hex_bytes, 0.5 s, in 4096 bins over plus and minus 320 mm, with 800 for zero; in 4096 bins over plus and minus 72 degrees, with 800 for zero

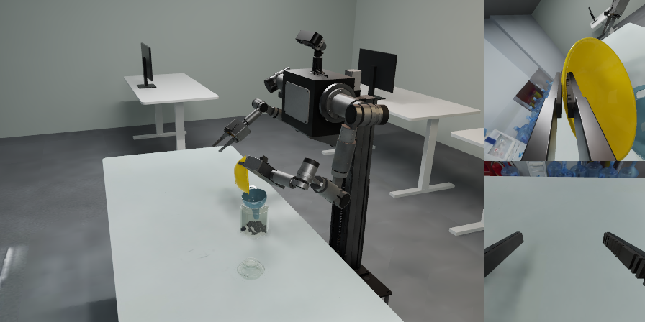R -121 715 2163, -75 60 -28, -35 1 94, 92. L 2 595 1596, -62 5 78, 63 62 46, 5. Camera 902, 0 34 94, 100 0 0

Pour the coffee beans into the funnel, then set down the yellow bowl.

8008008008008008000008218237DA83483E857FFF
